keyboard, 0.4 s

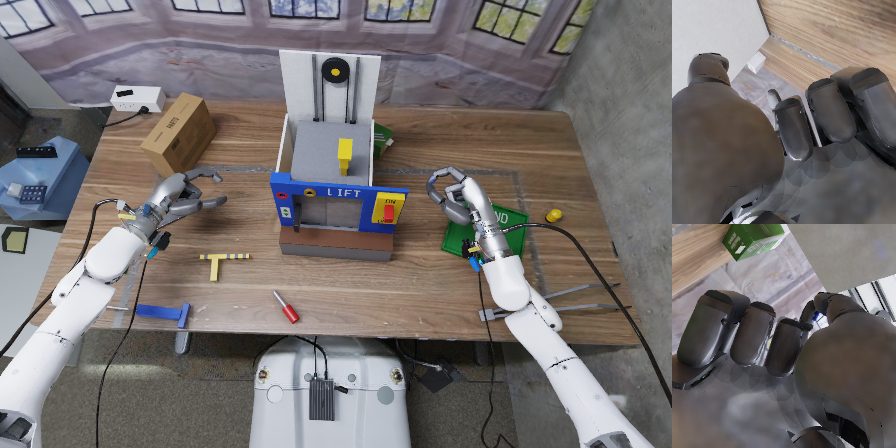R 217 677 443, -85 23 47, -47 4 -88, 0, tips -43 -157 231, -42 -162 231, -21 -141 139, -5 -146 136, 10 -156 126. L -264 742 450, 85 49 21, -35 21 91, 53, tips -51 132 230, -52 198 230, -19 147 133, 2 149 132, 19 156 121. Camera 880, 2 90 44, 100 -2 0

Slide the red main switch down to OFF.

R> d2 r22 s27 i9 q2 l15 L> a36 f14 s24 e5 j16 x1
